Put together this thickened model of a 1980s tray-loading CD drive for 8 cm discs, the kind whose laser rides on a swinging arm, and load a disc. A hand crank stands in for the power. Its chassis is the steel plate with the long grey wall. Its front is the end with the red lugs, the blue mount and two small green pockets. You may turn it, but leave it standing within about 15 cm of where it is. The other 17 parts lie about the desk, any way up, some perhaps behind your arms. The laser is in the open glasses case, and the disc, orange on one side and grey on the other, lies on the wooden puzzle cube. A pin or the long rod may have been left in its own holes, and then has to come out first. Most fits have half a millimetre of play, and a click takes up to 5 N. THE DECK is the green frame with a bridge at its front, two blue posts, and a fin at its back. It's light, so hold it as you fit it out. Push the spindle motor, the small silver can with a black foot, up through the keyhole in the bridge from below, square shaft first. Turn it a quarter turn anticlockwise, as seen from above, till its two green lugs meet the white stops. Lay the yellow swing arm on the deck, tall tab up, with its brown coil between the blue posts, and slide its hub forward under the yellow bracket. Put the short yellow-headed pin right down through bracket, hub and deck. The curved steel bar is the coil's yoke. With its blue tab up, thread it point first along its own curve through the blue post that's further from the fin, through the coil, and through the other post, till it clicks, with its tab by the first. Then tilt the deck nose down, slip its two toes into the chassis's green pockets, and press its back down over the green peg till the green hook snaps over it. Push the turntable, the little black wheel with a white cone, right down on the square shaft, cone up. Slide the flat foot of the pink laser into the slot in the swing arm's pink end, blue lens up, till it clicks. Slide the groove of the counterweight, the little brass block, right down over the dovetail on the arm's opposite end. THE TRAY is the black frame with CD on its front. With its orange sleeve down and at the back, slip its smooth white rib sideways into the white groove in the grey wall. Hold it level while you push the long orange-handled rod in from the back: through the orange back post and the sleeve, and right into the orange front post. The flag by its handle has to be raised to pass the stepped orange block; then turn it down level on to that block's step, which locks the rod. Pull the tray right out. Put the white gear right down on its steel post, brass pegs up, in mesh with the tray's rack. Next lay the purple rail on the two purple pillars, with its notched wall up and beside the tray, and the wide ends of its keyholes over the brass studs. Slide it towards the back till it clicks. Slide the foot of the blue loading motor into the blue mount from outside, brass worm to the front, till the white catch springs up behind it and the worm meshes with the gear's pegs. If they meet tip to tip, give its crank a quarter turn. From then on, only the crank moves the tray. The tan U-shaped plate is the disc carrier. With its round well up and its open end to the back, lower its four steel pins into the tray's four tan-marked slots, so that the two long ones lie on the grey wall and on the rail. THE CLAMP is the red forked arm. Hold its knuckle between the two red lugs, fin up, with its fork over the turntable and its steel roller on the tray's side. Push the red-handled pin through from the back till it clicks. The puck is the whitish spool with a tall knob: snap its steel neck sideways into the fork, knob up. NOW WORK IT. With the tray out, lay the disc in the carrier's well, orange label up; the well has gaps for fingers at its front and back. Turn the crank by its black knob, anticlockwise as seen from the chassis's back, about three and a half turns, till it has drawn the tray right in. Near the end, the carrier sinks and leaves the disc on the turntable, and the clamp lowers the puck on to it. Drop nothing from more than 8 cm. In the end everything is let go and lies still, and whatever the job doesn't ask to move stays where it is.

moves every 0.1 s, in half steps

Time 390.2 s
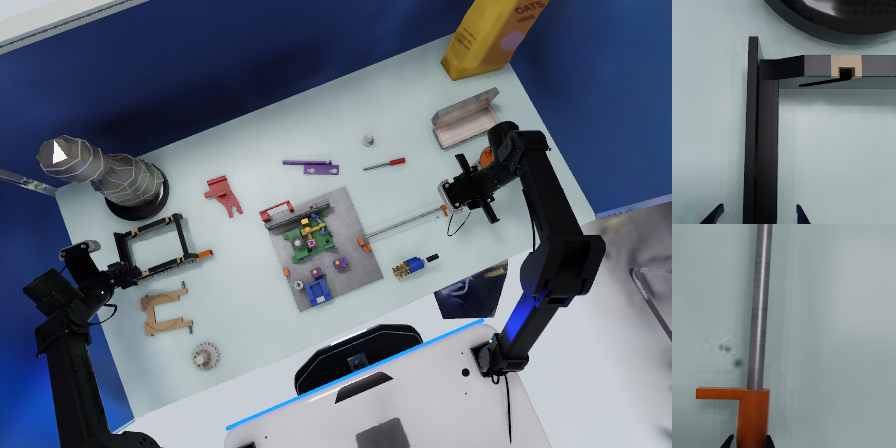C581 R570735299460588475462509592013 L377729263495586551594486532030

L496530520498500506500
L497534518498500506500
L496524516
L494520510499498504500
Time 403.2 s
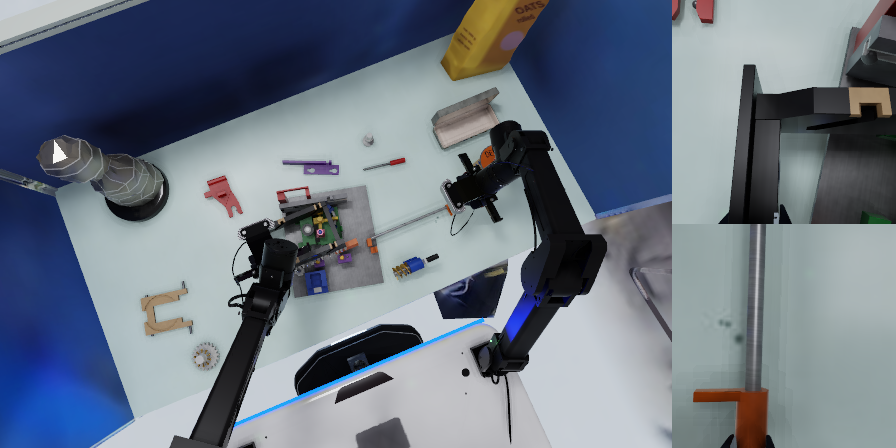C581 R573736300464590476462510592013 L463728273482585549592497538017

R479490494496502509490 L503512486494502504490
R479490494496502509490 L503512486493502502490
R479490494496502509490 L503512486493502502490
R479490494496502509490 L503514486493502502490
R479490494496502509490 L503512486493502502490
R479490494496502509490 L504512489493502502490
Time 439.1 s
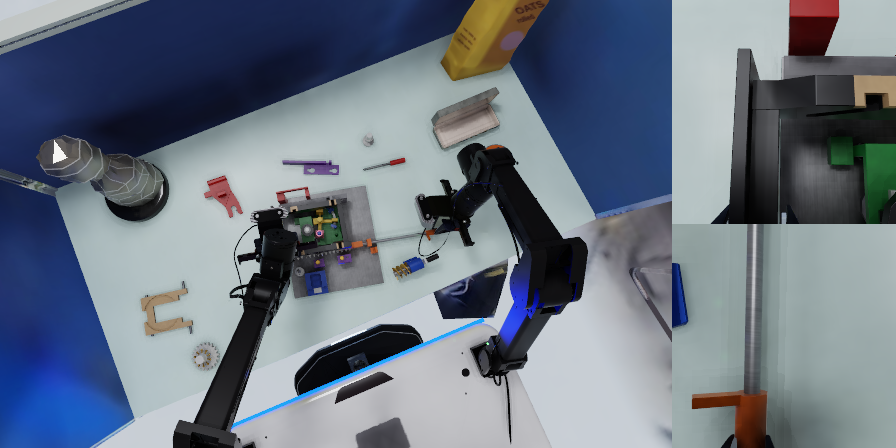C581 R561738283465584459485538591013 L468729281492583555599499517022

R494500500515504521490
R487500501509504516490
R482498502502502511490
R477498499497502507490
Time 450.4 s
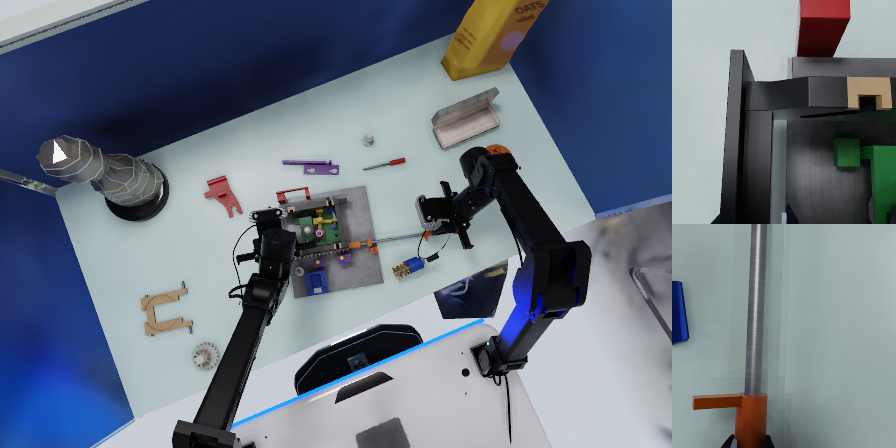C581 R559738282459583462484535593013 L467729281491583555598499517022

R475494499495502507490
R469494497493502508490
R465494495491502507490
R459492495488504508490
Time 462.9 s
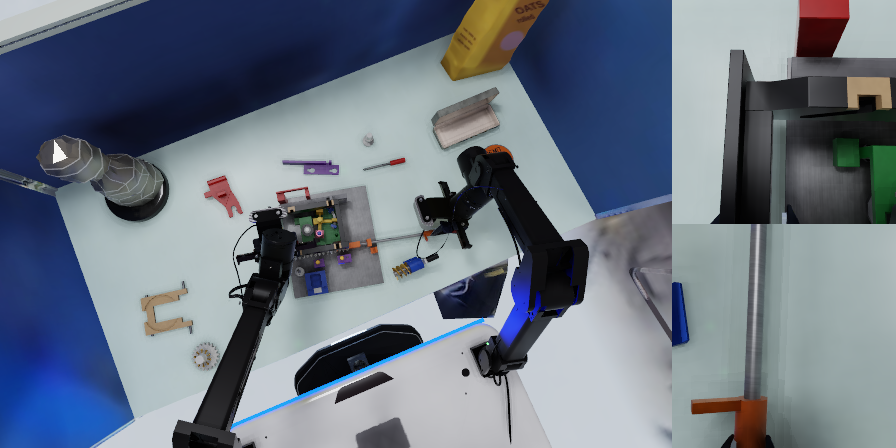C581 R558738282460583461484536592013 L467729281491583555599499517023

R469494497492504510490
R464494494490504509490
R460494493488504508490
R454494493487504510490
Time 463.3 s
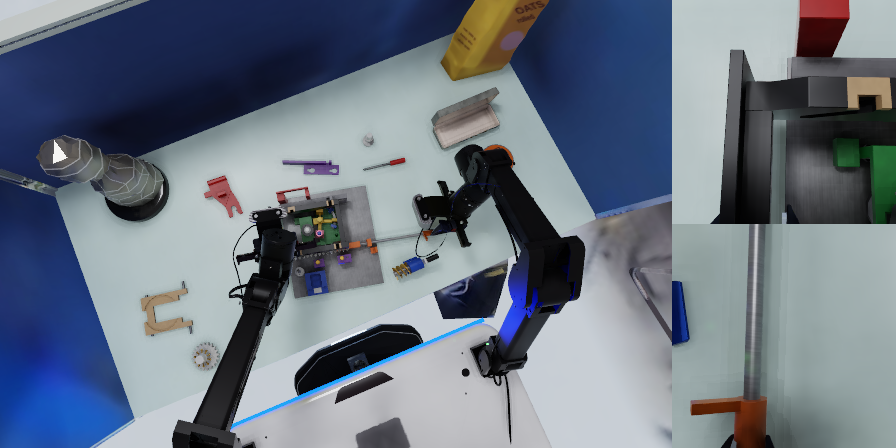C581 R558738282463583458484539591012 L467729281491583555599499517023

R448492490487506512490
R442492490486508514490
R442492490487508516490
R436492488486508518490
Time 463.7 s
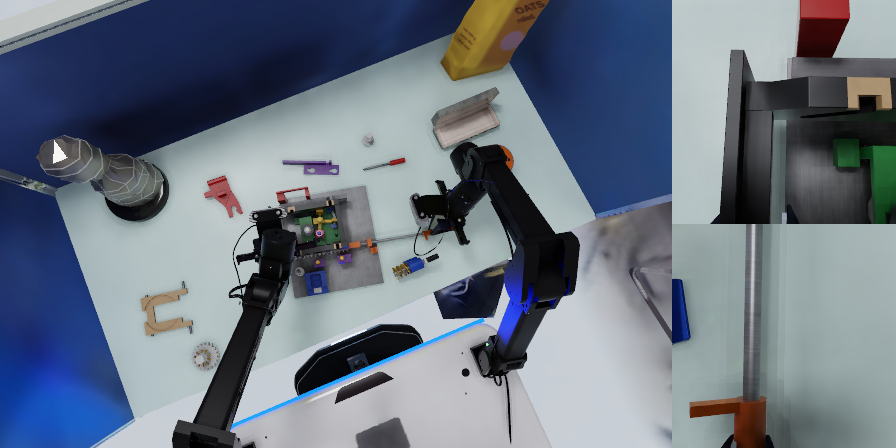C581 R558738282466583455485542589012 L467729281491583555599499517023

R500500500500500500490
R500500500500500500490
hold
R496500499
R496500499
R494500500503502508490
R490498498508504514490
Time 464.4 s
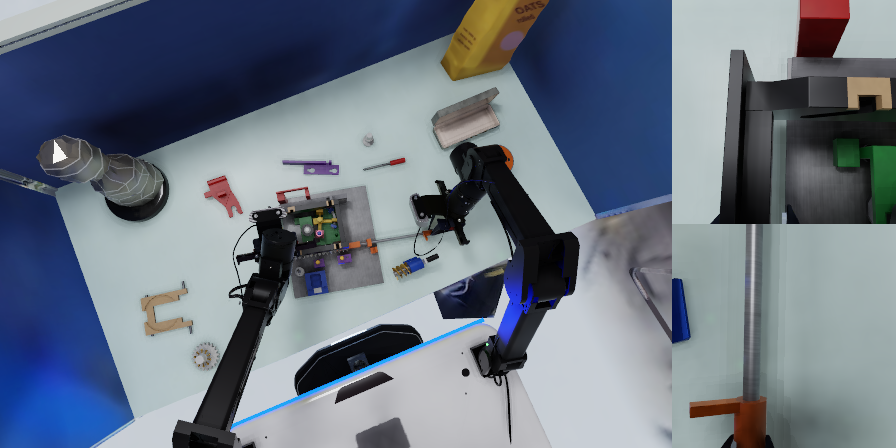C581 R558738282466583455485542589012 L467729281491583555599499517023

R492496499512506518490
R493496502514506520490
R489494502505506515490
R480492501498504512490
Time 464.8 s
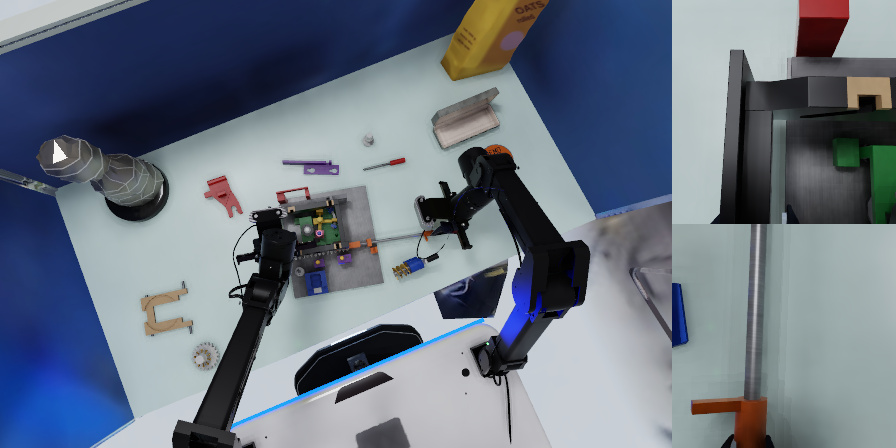C581 R558738282459583462484535592013 L467729281491583555599499517023

R478492500495502509490
R472492500493504508490
R467490498491504507490
R461490496490504509490
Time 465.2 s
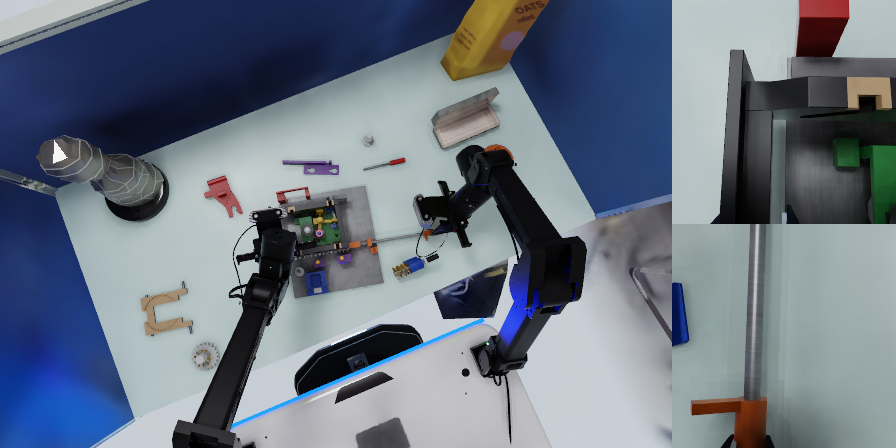C581 R558738282461582459484538591013 L467729281491583555599499517023

R455490495487504510490
R451490494487506512490
R445488493486508514490
R445488493490508515490
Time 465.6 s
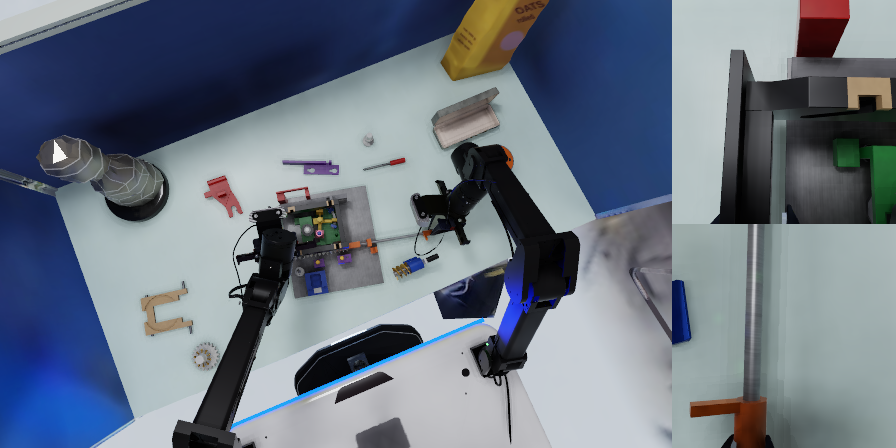C581 R558738282465582455484542589012 L467729281491583555599499517023

R439488491489510517490
R433488491488510519490
R426488491486510520490
R500500500500500500490
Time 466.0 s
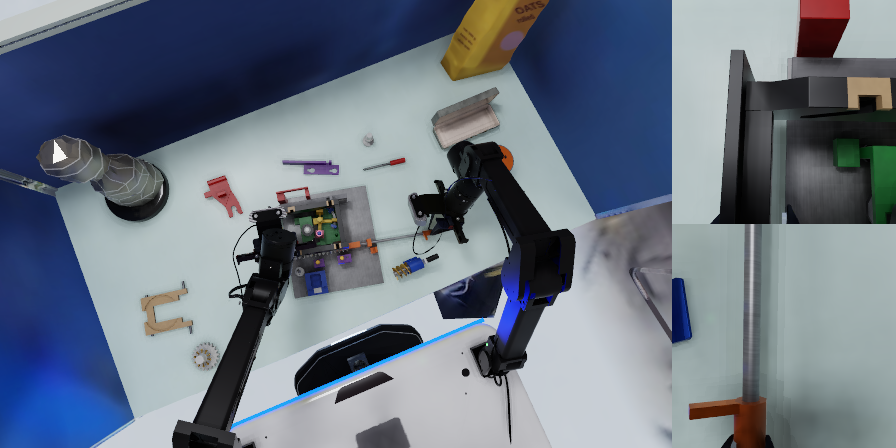C581 R558738282469583453485545588012 L467729281491583555599499517023

R500500500500500500490
hold
R496500499
R496500499
R496500500505504508490
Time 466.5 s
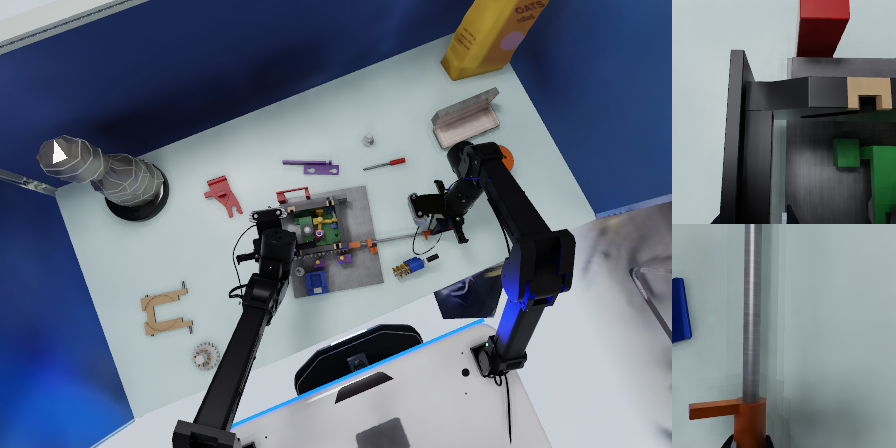C581 R558738282469583454485544589012 L467729281491583555599499517023

R494500500511506517490
R494500500515506521490
R493500502515508523490
R495502502509506514490
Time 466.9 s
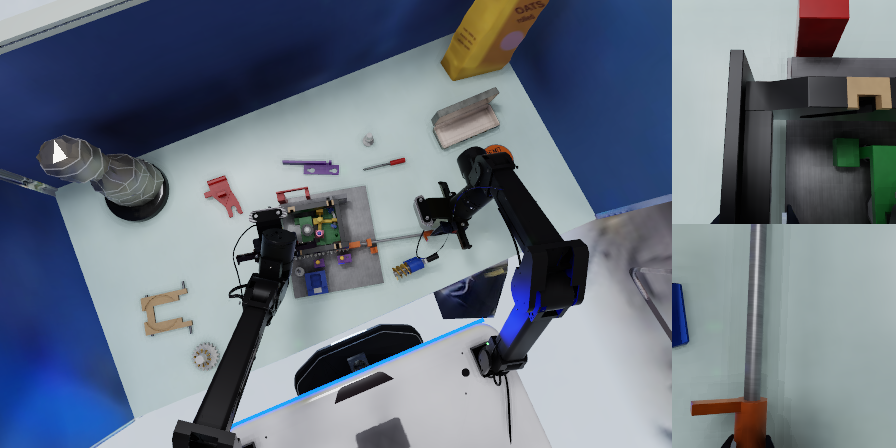C581 R558738282459583462484535592013 L467729281491583555599499517023

R494502504503502508490
R495502502
R495502502
R495500502
R495502502
R495502502
R495500502
R496498500499502502514
R496494500499500502510
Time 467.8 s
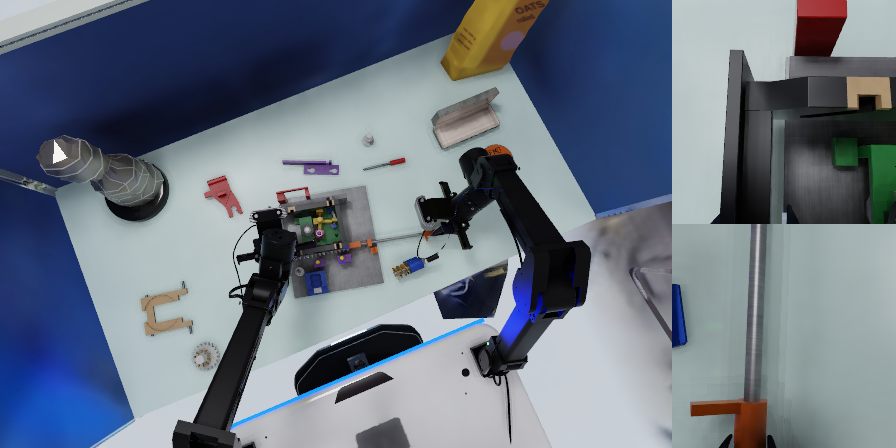C581 R558738282458583462484534593014 L467729281491583555599499517023

R496496499494500500507
R493490502487502499500 L472500500501492509500
R493492502483502500500 L468500500500492511500
R492490499483502500500 L470500499499492508500
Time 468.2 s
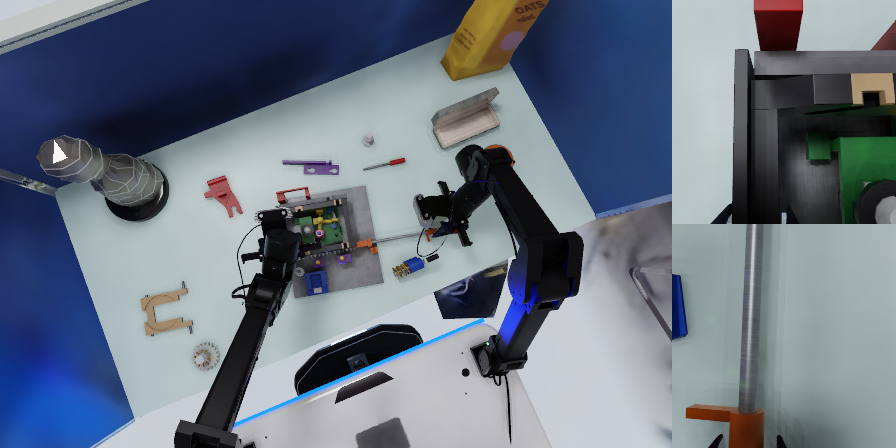C581 R559739282462582457484540590022 L470729281496583556599496514022

R493490497481502499500 L479500498500494506500
R493490497482502497500 L486502499498496506500
R494492498482504497500 L488500498
R494490498482504497500 L492502499
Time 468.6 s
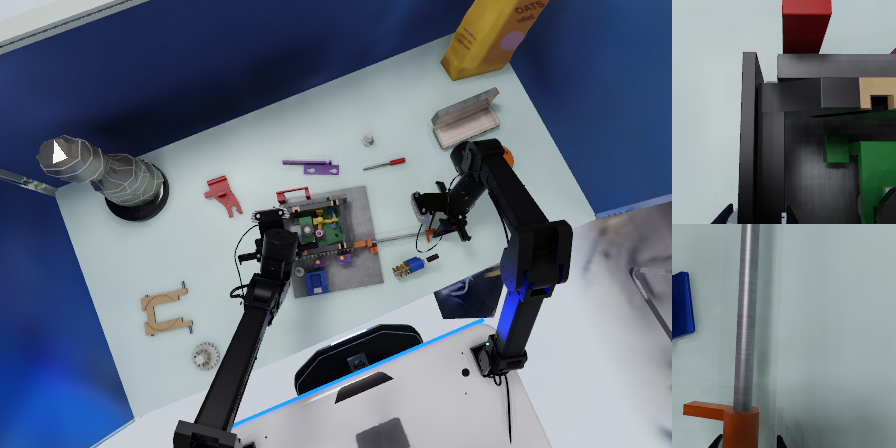C581 R559740282466578448485550585022 L468729281492583555599498516022

R494488500487504501500
R492488499494504504500
R489488500499504504500
R491488501500504504500
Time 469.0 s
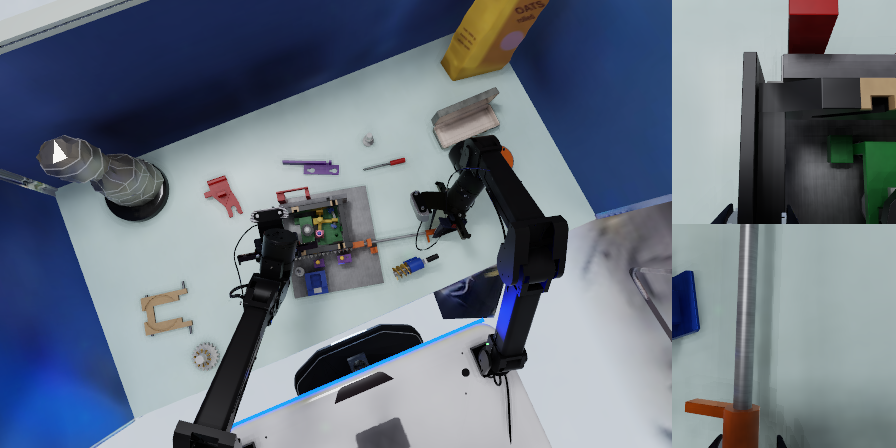C581 R560740282467576444486555582022 L468729281492583555599499516022

R491488501500504504500
R490488503500504504500
R490490503500504504500
R493492502
R496494500
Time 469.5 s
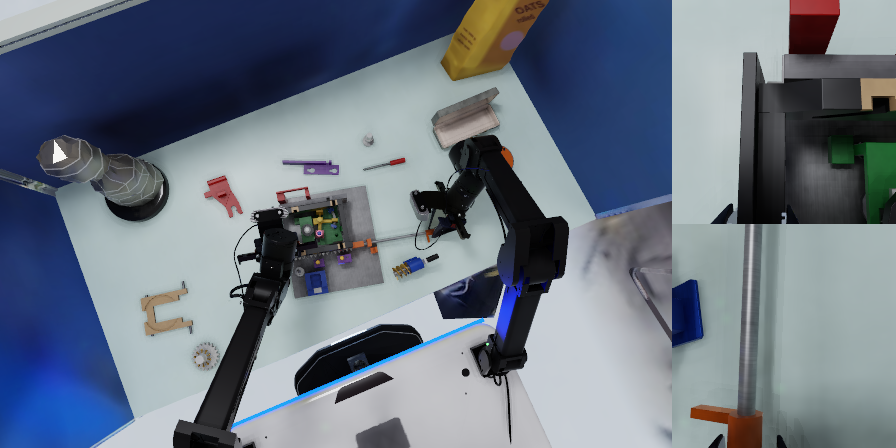C581 R559739282465575444486555583022 L468729281492583555599499516022

R497496501
hold
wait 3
R500500500506500502500
R502502501514500503500
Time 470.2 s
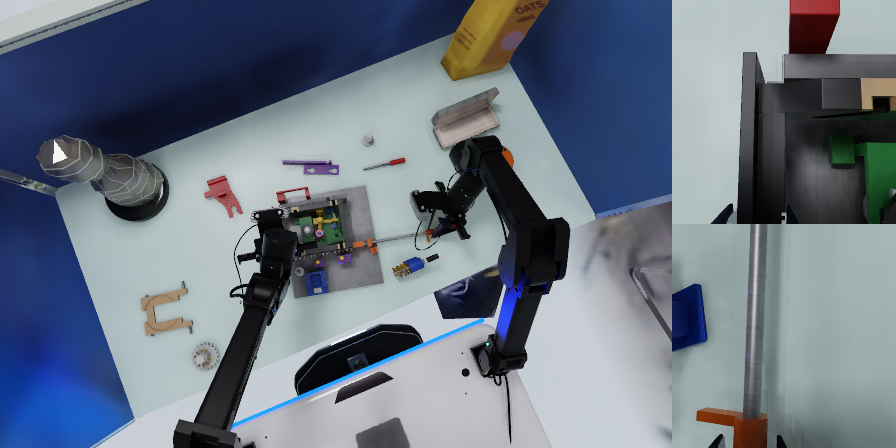C581 R559738281465576445486553583022 L468729281492583555599499516022

R501502503520500504500
R502504507524500505500
R503504508524500505500
R503504510524500505500
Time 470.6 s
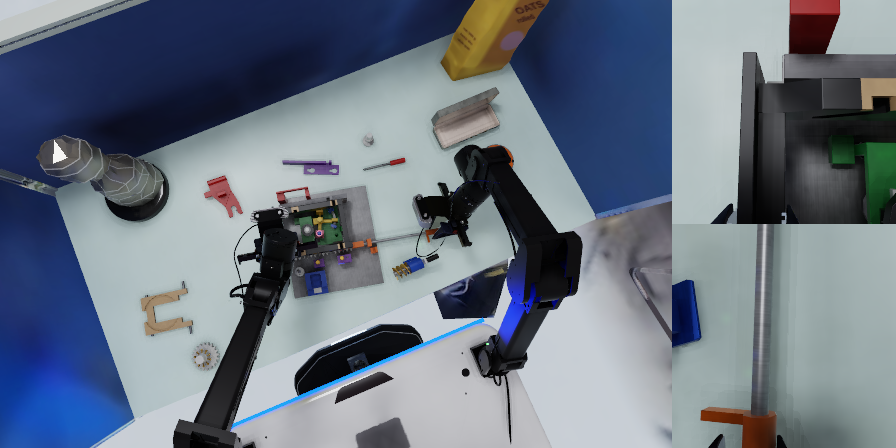C581 R559738281463581454485544589022 L468729281492583555599499516022

R502504507523500502500
R502504507523498502500
R503504508522500504500
R503504510524500505500
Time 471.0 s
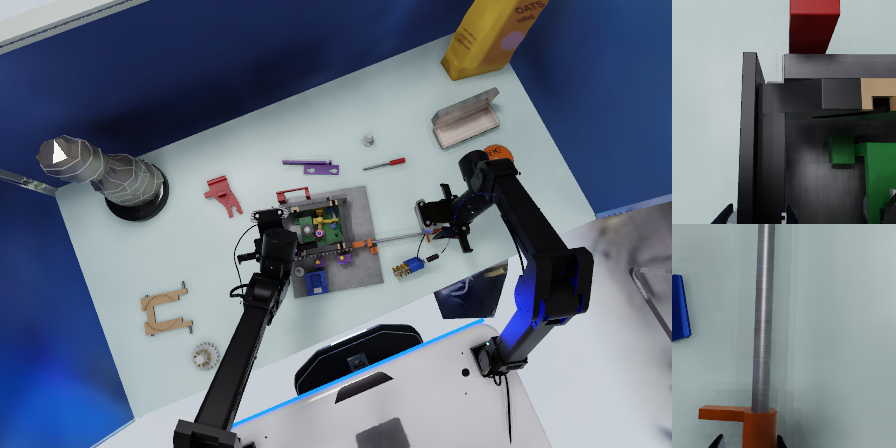C581 R559738281461586466485530594022 L468729281492583555599499516022

R503504510525498503500
R503504510525498503500
R503504510525498503500
R503504510525498503500
